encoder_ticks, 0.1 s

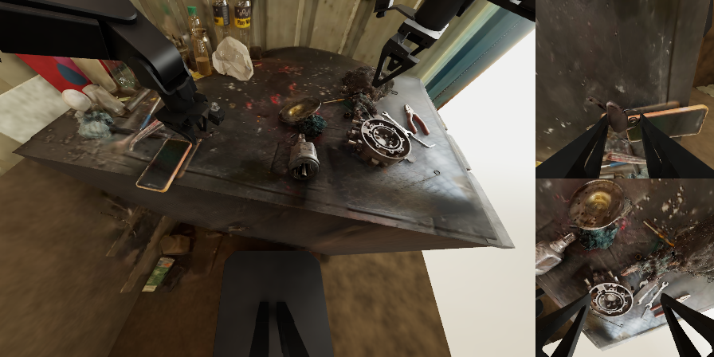R joints -93 49 84 -84 -93 14 89, 618 -258 168, 12 14 -98, 76 -65 0, 99. L joints 106 -41 -119 94 65 -58 -50, 525 216 59, 2 0 -100, -92 38 -1, 44. Torso joints 40. Base. Camera 219 26 352, 50 0 -86, 0 -100 0
994,2602,2998,1096,989,2206,3055,99,3254,1579,689,3119,2789,1386,1478,44,40,0,0,2048

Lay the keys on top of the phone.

994,2602,2998,1096,989,2206,3055,99,3259,1518,686,3158,2825,1400,1410,0,40,0,0,2048
